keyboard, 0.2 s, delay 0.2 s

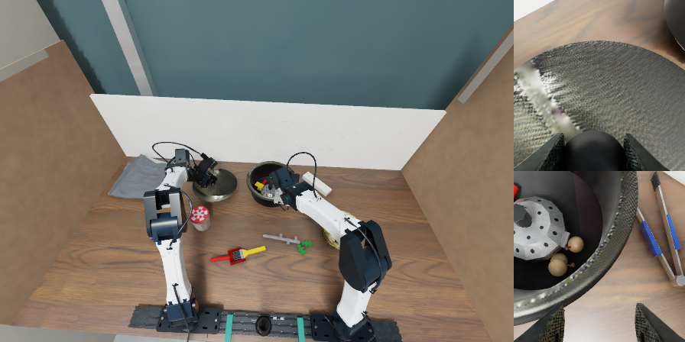R 148 718 504, 16 80 58, 97 -3 -23, 41. L -192 763 639, 54 69 49, 71 -5 -70, 35. Camera 882, 2 74 67, 100 -2 0

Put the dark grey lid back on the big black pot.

R> d5 r1 s12 q2 L> d1 r18 s1 q1 x15
